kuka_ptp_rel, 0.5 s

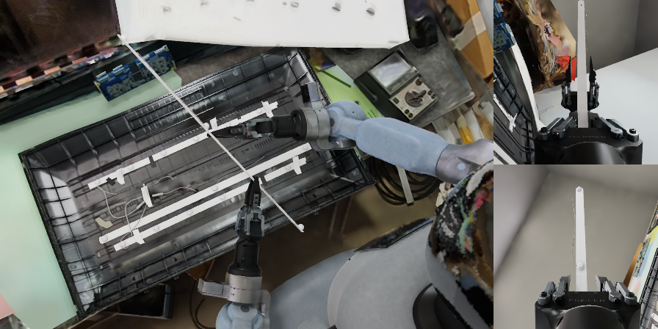R joints -39 73 -13 53 78 -25 -63, 479 83 245, 27 93 26, 39 15 -91, 44. L joints 75 -63 7 -77 -92 -16 55, 364 54 192, 79 -55 26, -40 -15 91, 18. Camera 68 232 1350, 28 -15 -95, -47 -88 0

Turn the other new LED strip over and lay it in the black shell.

R: PTP_REL {A1 0.22, A2 0.02, A3 -1.31, A4 0.52, A5 1.48, A6 0.95, A7 1.14}
R: GRIP(0.0)
L: PTP_REL {A1 0.01, A2 0.02, A3 0.01, A4 0.01, A5 -0.01, A6 0.07, A7 -0.05}
L: GRIP(0.0)
